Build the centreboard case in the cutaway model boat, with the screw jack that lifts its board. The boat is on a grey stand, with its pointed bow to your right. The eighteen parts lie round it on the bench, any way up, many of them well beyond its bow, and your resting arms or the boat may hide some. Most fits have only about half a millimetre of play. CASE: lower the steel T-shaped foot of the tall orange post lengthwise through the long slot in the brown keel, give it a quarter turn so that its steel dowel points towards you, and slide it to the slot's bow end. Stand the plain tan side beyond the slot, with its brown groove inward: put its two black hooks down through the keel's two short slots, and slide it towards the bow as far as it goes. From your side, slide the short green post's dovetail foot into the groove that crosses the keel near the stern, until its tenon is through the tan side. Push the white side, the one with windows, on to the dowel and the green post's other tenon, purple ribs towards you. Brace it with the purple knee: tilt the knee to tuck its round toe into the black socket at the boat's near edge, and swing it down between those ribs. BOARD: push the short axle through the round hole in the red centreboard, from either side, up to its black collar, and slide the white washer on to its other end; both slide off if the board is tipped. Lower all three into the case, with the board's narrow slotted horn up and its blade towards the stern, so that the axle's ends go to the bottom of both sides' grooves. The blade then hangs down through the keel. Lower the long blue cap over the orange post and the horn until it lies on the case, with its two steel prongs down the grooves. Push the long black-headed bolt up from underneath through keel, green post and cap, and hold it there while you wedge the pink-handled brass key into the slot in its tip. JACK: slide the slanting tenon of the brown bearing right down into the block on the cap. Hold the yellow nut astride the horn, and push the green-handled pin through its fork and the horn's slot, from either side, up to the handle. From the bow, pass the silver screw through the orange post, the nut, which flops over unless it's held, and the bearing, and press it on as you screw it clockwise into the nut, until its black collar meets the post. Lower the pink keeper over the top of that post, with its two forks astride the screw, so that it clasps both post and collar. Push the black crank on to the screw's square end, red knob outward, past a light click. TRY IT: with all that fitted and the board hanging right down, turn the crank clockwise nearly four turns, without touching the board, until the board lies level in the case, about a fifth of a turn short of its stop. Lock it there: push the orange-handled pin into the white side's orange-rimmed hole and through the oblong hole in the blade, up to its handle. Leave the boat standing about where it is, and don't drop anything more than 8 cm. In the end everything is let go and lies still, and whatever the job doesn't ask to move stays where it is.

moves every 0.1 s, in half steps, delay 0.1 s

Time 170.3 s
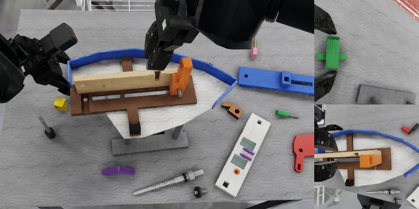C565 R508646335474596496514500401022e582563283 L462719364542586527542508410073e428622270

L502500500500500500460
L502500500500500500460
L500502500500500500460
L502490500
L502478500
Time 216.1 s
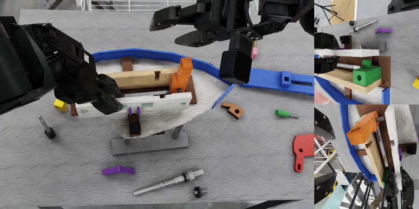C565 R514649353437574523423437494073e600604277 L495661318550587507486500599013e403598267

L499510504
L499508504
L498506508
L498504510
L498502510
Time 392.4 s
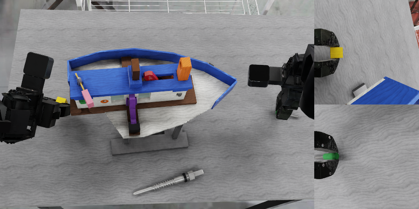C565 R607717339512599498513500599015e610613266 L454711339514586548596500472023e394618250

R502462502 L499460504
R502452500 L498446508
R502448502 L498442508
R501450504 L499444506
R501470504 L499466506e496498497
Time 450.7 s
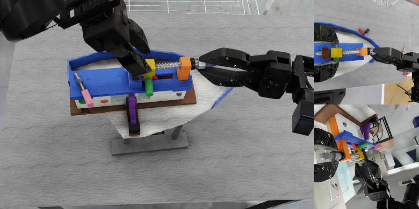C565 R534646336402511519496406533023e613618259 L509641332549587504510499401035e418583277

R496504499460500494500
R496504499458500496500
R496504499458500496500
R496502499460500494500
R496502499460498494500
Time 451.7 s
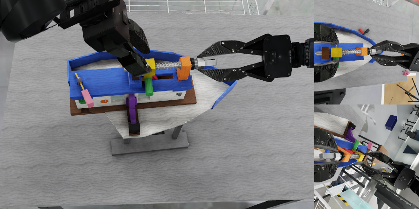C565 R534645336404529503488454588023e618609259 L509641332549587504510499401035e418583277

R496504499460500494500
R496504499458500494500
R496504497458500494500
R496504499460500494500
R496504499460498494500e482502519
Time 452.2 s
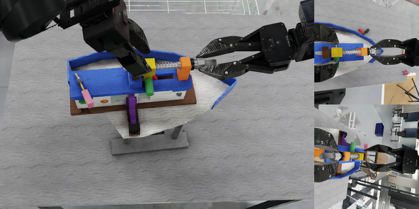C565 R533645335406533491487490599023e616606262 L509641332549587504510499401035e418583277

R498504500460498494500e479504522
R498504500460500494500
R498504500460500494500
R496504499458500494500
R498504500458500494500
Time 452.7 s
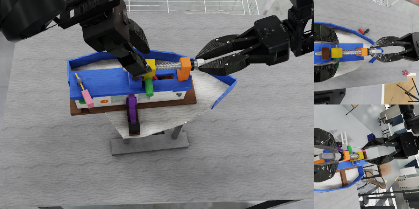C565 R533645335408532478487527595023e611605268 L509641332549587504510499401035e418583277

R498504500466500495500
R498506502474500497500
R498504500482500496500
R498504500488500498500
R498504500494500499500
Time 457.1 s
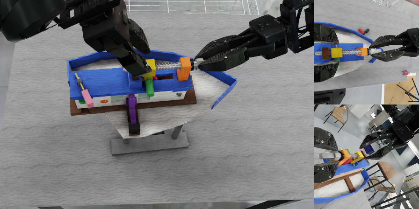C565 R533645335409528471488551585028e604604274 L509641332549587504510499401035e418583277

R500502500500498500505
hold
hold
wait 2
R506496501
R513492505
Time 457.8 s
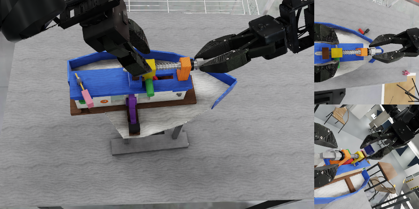C565 R533646335409528470487551585036e604604274 L509641332549587504510499401035e418583277

R527484510
R534478513
R536476515
R532478513
R519490508
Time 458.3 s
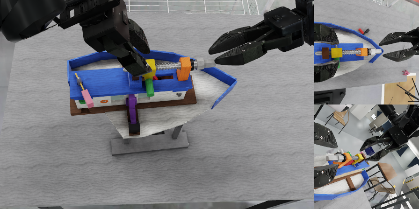C565 R540641337409528469487551585036e603602275 L509641332549587504510499401035e418583277

R505498503
hold
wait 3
R519510496503504495500 L480488500500500498500
R537518489506504489500 L458476497500502498500
R555524483509504484492 L439484500500502498500
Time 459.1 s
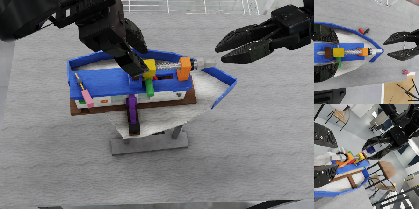C565 R544641338409531472490550586036e605601273 L506639332550586504510499401035e416583276

R555526479512504482492 L433500499500504498500
R546518483511504488493 L442510496
R545520481511502486500 L447510497
R553528478512502482500 L448510495
R564528478512502482500 L439514498
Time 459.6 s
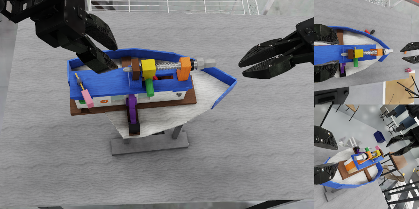C565 R558648333414547479500541591028e616598264 L491638332551586503508499400035e405582269

R537516487508500489500 L464510497
R537516487508500489500 L472508496500498502500
R551524482511500484500 L468508496500498502500e482512486
R566528479512502480500 L460508498499496504500e479512483
R538516485507502487500 L478506498
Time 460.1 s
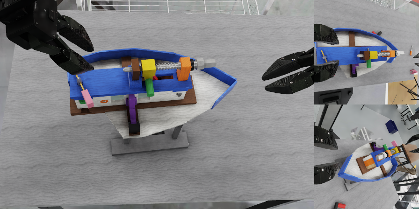C565 R572654329421560485507532594028e623596256 L481640331550586504510499400035e398583265

R535514487507500487500 L495500497
R553524482509498484500
R565528481512498480500
R540518486507500487500
R536516485506498489500
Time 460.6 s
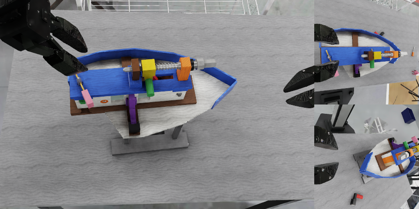C565 R585660325431572491511523597028e628594248 L479641331549587505511499401035e397584264

R553524482509496484500
R566530479510498480500
R538518485507498487500
R538518485505496487500
R553524482508494483500
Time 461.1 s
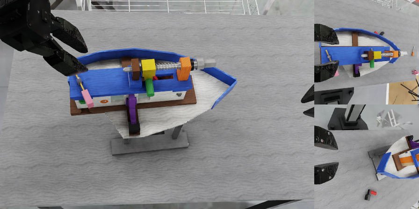C565 R597665321442581495511514598028e631592241 L479641331549587504510499401035e397584264

R566528479510494480500
R540520486505496487500
R538518485504494489500
R553524482508492483500
R568530477506494479500
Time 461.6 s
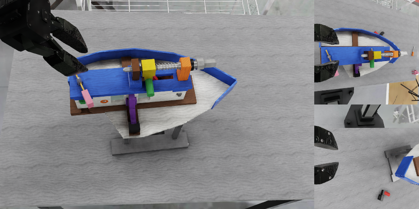C565 R610671317454589498507506600028e633591237 L479641331549587504510499401035e397584264

R540518484504496489500
R538518485504492489500
R555526481506490483500
R566530477504490480500
R542518484502494488500
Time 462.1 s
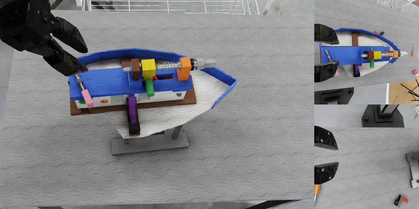C565 R623677313468595500500500600028e634591232 L479641331549587504510499401035e397584264

R542518486502492488500
R557524481504488482500
R568530477504488480500
R542518484502494488500
R542518484500492488500
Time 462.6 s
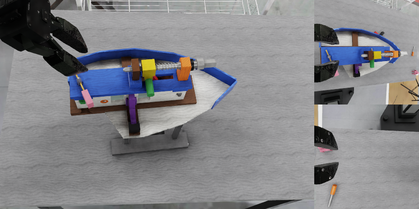C565 R636683309482598501491497600028e635591230 L479641331549587504510499401035e397584264

R555524483501486484500
R564530476500486482500
R540518486500492490500
R529520490500494492500
R532526492500492490500
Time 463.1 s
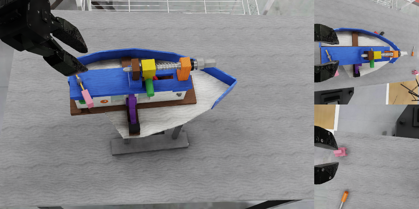C565 R648688305494600501481498598028e635591230 L479641331549587504510499401035e397584264

R531528488500492492500
R524522491499494494500
R516514491499496496500
R507514497
R504516499
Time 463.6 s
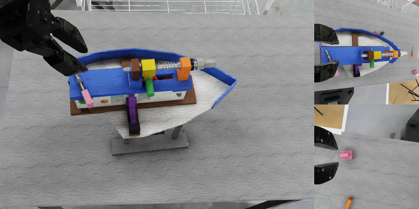C565 R654693303499600501476499597028e635592231 L479641331549587504510499401035e397584264

R502518498
R502518498
R500516498
R500516498498498498500
R502512498
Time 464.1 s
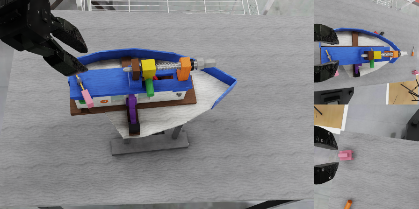C565 R655697303500600500475499597028e634593233 L479641331549587504510499401035e397584264

R502506500
hold
hold
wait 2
R496518497
R495534495500498502500
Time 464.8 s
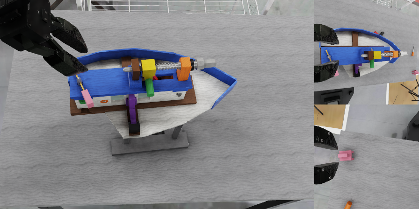C565 R655699303500600500475500597028e634594234 L479641331549587504510499401035e397584264

R495546493
R499546494
R499538496
R503528496
R502514498
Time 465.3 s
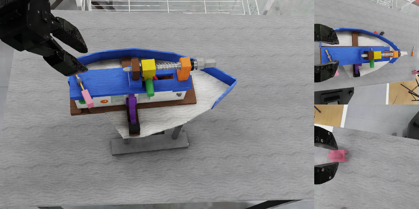C565 R654709302499600500474500597028e632598237 L479641331549587504510499401035e397584264

R502504498
R500500500500500500472
R500500502500500500472
R500500502500500500481
R500500500500500500491
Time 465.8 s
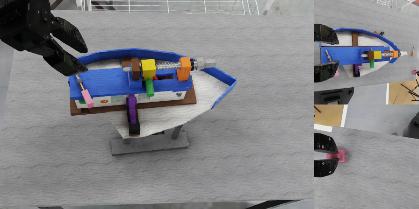C565 R654710302500600500474500597010e632598238 L479641331549587504510499401035e397584264

R500498500500500500491
R500498500500500500491
R500488500
R500478500
R501462504
R501452504
R501448506
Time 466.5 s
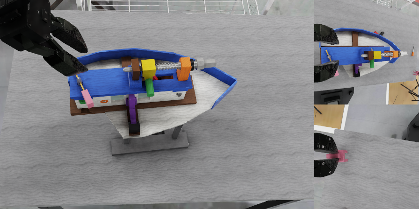C565 R654705301500600499474501596010e633596236 L479641331549587504510499401035e397584264

R499450506
R498468508
R499488506
hold
hold
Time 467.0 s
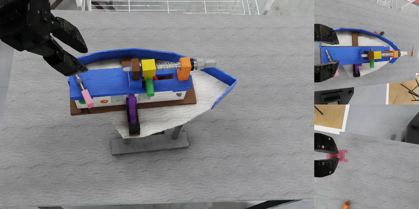C565 R654698302500600499473500596010e634593232 L479641331549587504510499401035e397584264

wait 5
R496478507 L514502491491492492500
R493458513 L528502481483484484500
R487434524 L542502474474476478500
R482422527 L549498469469472473500
R474406536504502501491 L554498466467470471500
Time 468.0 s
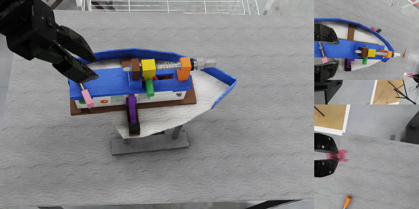C565 R652688304500600499474501597010e635591231 L485641326559581500523483404035e398589264

R470398539 L556500465465468470500
R461396541 L559500461464466468500
R457398542502500500491 L557498463462466468500
R450400543 L555498462462468468500
R446402544502500500491 L557498463462468466500e481554461
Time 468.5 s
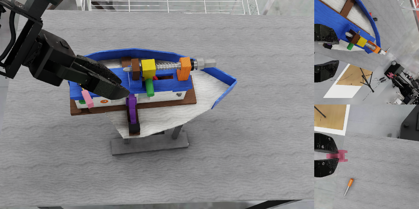C565 R644662312500600499476501597010e635588231 L499641317579562498540447425035e399605262

R440406543 L555502462462466468500e472550449
R434410542502502500491 L550512457461466472500
R428414542 L557512452461468470500
R424418542 L554510454461470470500
R420424541502500500491 L554506454461470470500
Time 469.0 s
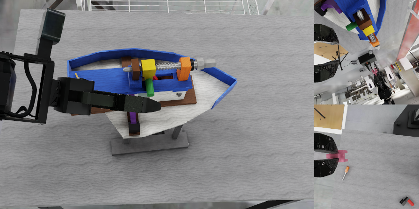C565 R628639322500600499478501598010e632585239 L514641308593537509537416461035e395620248

R416428540 L554506456463468470500
R410432539500502498491 L552506455465470472500
R411436535 L550506455465472472500
R408446532 L544502462470476476500
R406452530500502498491 L538504465475482481500
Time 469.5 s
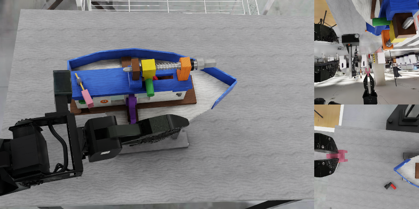C565 R605622332500600500480500598010e626576252 L526641299594518528519402498035e395634232

R400460529 L520502480486490489500
R396464528500502500491 L508502489495498497500e511514486
R393472523
R394478521500502498491
R390486518e436456542
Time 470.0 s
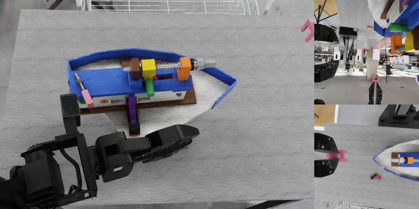C565 R579612339500600500482500598010e614566264 L530642296594514532512401508035e398640225

R386490518500502500491e430454541
R394500511498504498491
R393510507
R391524496500504498491
R392530490
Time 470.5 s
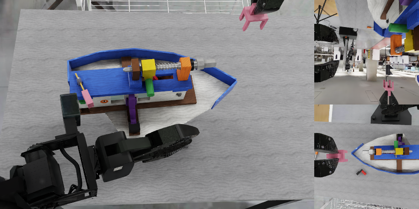C565 R550612342500600500485500599010e597559274 L530642296594514532512401508035e398640225

R403546474498502500491e445484519
R413556464498502500491e452488515
R448562467
R467568471498502498491
R485558483
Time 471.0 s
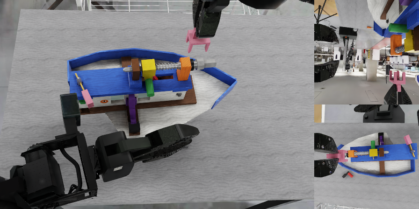C565 R529625336501600500488500599010e586558279 L530642296594514532512401508035e398640226

R492544490
R496524497
R498510498
hold
hold
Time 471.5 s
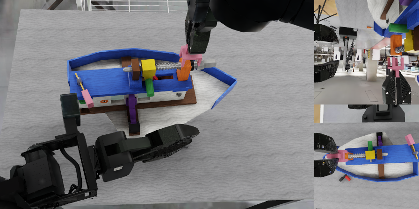C565 R528632334501600500489501599010e586561281 L530642296594514532512401508035e398640226

R498500500502496500491
R496498501502494502491
R496502499
R500508500
R500512500
R500512500
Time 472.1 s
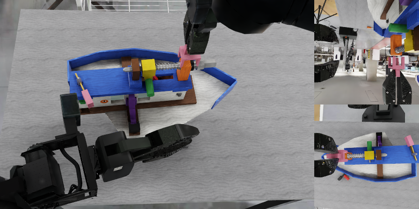C565 R527633335500600500486500599010e586562281 L530642296594514532512401508035e398640226

R500512500
R500510500
R500510500
R500510500
R500506498
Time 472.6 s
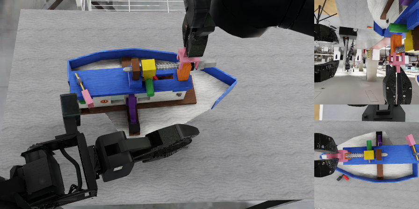C565 R527635335500600500486500599010e587563281 L530642296594514532512401508035e398640226

hold
hold
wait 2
R502506500
R502510500
R500512500
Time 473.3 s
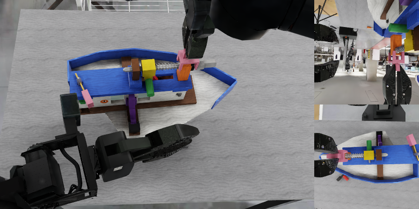C565 R527636335500600500486500599010e587564282 L530642296594514532512401508035e398640226

R500512500
R500512500
R500512500
R500512498
R500512498
